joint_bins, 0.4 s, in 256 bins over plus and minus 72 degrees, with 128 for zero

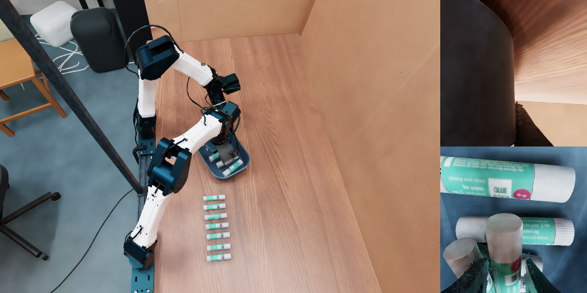R joints 52 135 113 -61 -8 113, 285 146 48, -3 18 -98, -88 -48 -5, 26. L joints 14 105 55 -31 49 -111, 342 208 58, 28 -70 -66, 87 47 -13, 4. Camera 242 -423 1034, 5 50 -87, 99 -10 -1

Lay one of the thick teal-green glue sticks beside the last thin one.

128 128 127 129 128 128 40 128 128 128 128 128 128 0
